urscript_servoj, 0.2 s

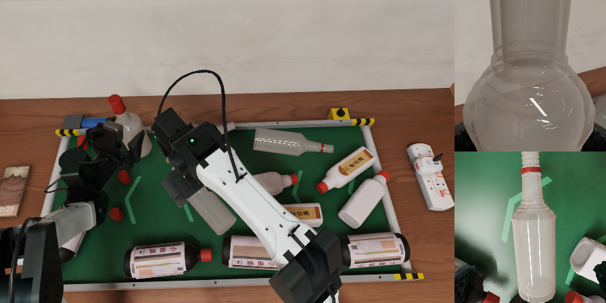R joints 41 124 125 -79 0 0, 356 49 189, 17 14 -98, 64 -76 0, 94. L joints 6 108 49 51 29 5, 509 229 179, 92 -37 -13, -38 -92 -4, 66. Camera 78 -37 843, 48 1 -88, -1 -100 -2
servoj([0.7094, 2.1580, 2.1893, -1.3798, 0.0020, 0.0032]) # right
rq_move(2) # right
servoj([0.0988, 1.8936, 0.8598, 0.8943, 0.4987, 0.0853]) # left
rq_move(78) # left

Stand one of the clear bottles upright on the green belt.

servoj([0.6932, 2.2467, 2.2250, -1.3751, 0.0060, -0.0218]) # right
rq_move(0) # right
servoj([0.1011, 1.9581, 0.8337, 0.9694, 0.5043, 0.0634]) # left
rq_move(187) # left
